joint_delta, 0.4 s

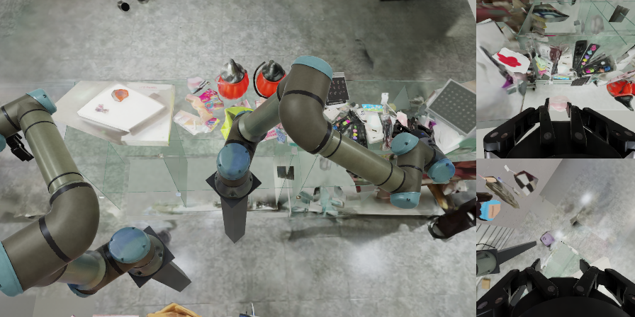R joints 263 -93 100 -97 -90 88, -475 -292 284, 0 0 -100, -100 8 0, 88. L joints 120 -66 91 -90 -37 -121, 300 795 207, -63 56 -54, -66 -75 0, 38. Camera 395 -108 1390, -30 27 -91, 66 75 0

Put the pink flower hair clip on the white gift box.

L551396593597460391462
